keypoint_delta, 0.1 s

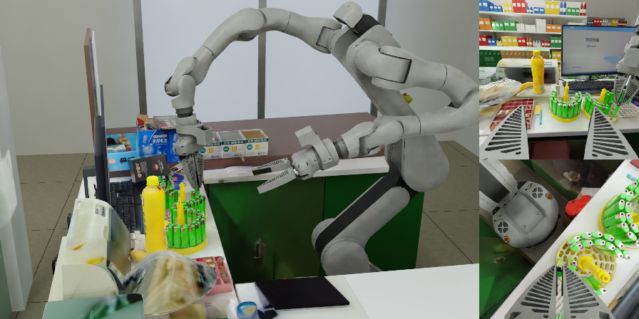R -144 738 1777, 13 99 -7, -64 3 -76, 9. L 55 629 1546, -93 36 -8, -9 -1 100, 118. Camera 839, 0 34 94, 100 0 0

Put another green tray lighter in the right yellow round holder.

R500505500495500493506500507
